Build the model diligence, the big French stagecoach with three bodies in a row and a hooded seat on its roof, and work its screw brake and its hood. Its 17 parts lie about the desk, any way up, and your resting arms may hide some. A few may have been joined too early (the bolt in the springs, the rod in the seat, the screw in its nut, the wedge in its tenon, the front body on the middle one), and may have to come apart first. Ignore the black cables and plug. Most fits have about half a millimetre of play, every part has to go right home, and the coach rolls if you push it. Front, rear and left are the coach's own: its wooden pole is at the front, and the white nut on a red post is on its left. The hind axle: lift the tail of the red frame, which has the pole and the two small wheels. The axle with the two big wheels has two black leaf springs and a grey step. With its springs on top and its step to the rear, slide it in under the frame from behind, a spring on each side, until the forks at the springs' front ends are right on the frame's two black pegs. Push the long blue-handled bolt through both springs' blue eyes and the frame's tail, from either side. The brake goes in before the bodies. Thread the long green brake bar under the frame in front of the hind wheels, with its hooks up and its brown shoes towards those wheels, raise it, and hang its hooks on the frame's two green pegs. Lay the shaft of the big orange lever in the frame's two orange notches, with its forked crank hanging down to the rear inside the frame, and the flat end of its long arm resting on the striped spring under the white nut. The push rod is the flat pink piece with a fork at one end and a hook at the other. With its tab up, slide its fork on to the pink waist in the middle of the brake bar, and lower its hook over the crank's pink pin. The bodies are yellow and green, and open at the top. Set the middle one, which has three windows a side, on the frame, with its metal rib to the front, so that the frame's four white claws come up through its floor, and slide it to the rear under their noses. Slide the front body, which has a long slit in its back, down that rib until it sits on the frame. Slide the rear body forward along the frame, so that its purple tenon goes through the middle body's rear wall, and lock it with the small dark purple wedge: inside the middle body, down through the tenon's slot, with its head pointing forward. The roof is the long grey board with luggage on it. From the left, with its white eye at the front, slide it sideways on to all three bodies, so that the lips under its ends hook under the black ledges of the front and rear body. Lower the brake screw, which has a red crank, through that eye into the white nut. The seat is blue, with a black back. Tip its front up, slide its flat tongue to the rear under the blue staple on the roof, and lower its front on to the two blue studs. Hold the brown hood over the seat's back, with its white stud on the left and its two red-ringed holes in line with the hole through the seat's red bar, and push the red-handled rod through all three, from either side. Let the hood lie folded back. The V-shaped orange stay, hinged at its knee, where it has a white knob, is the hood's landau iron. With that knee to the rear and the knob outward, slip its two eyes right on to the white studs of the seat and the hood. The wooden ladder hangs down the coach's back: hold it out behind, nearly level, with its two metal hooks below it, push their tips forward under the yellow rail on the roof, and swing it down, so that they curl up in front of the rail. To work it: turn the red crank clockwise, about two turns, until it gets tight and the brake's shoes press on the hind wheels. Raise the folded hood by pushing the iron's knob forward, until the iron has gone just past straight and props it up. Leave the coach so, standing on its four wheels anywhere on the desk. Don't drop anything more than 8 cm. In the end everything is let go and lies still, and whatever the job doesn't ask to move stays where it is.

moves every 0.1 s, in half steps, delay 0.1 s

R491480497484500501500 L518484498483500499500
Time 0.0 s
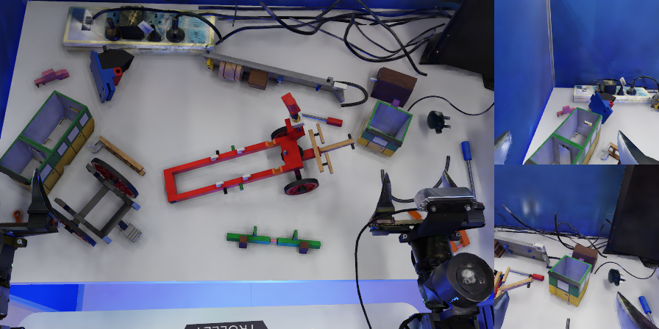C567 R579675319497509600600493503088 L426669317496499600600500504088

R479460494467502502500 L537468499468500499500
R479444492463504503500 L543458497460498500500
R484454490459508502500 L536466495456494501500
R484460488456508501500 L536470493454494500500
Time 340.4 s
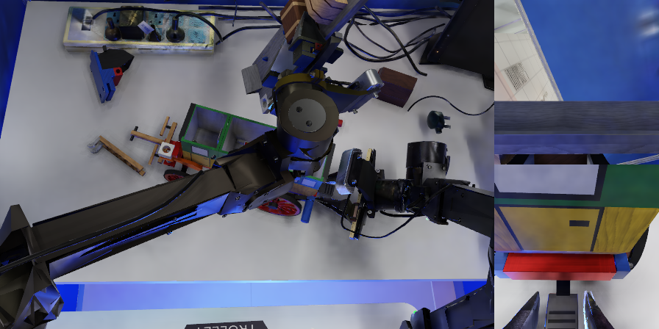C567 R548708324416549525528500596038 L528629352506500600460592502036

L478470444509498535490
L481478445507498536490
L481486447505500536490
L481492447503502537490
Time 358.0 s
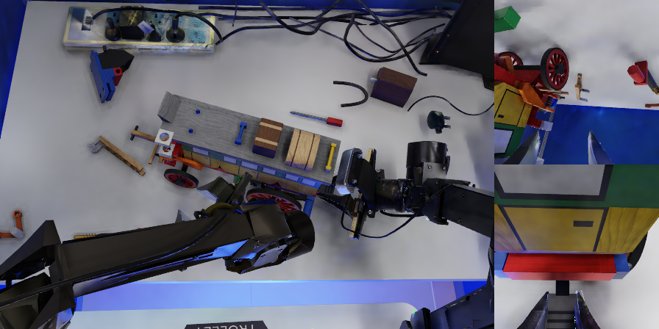C567 R548708324416549525528500596022 L490690311455572553442521421041

L462536480481462491500
L462536478481462491500
L462536478478462490500
L462536478478460490500
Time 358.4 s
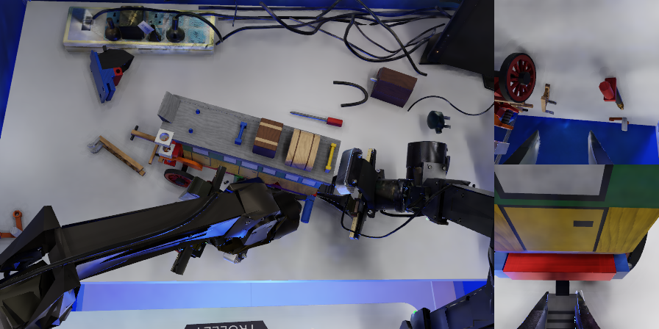C567 R548708324416549525528500596022 L484695309450579535462517409041

L466534479482464489500
L473530481484468490500
L480522483487474492500
L486512490491484497500
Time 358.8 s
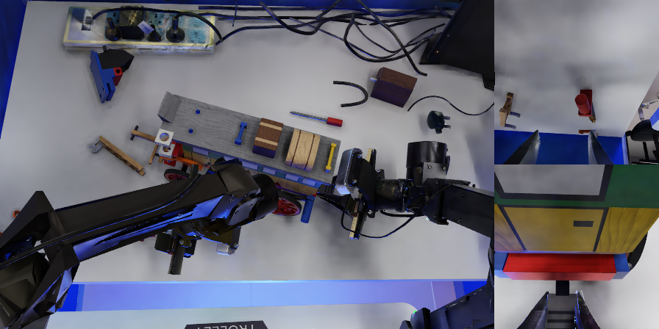C567 R548708324416549525528500596022 L478702306451586515486509401041

L488510489491488499500
L486510490491488497500
L484512488491486497500
L486512490491486497500
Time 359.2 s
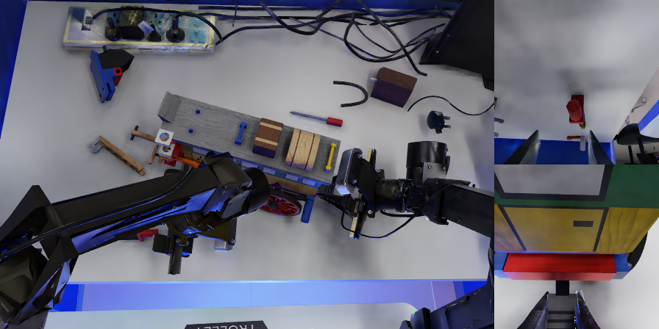C567 R548708324416549525528500596022 L476704306452587508493506400041

L488512489491488497500
L488510489491488497500
L491506490493492498500
L493502492496496499500
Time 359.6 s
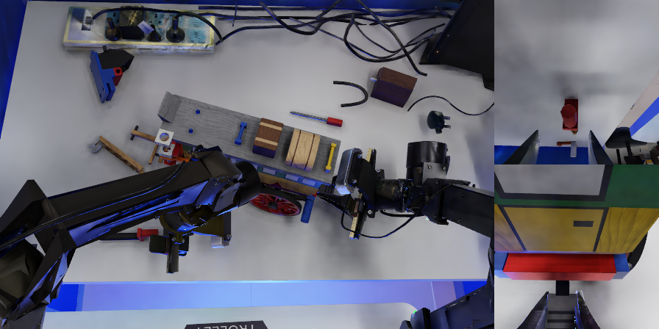C567 R548708324416549525528500596022 L475706305454589502500503400041

L496500493
L496498493
L496498493
L496498493
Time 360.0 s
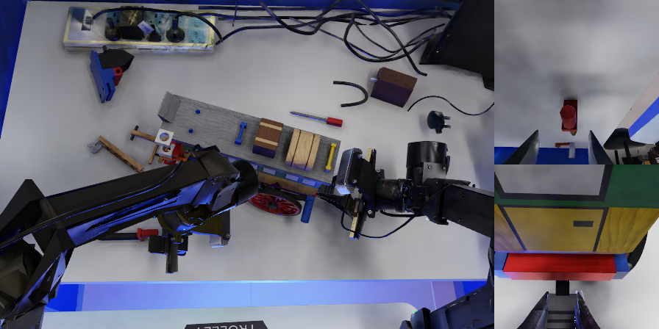C567 R548708324416549525528500596022 L475706305454589502500503400041

L494498495
L495498497
hold
hold
